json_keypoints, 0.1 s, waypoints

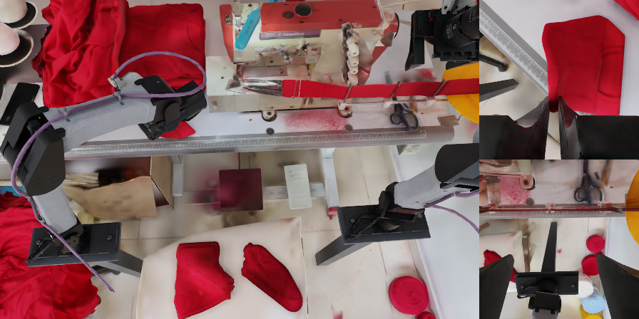R 267 -445 311, 45 -1 -89, -3 -100 -1, 87. L 267 199 110, 50 49 -71, 68 -74 -4, 9. Camera -188 -7 910, 40 -3 -92, -7 -100 0
{"right": {"points": [213.7, -444.7, 417.9, 268.8, -392.0, 310.9, 266.0, -498.9, 310.2]}, "left": {"points": [207.7, 140.0, 195.5, 277.3, 188.6, 109.4, 257.6, 210.0, 110.5]}}

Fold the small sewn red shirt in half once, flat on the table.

{"right": {"points": [213.7, -444.7, 417.9, 268.8, -391.9, 311.0, 266.0, -498.9, 310.3]}, "left": {"points": [217.0, 115.4, 203.4, 291.2, 159.9, 119.7, 279.4, 176.1, 120.2]}}
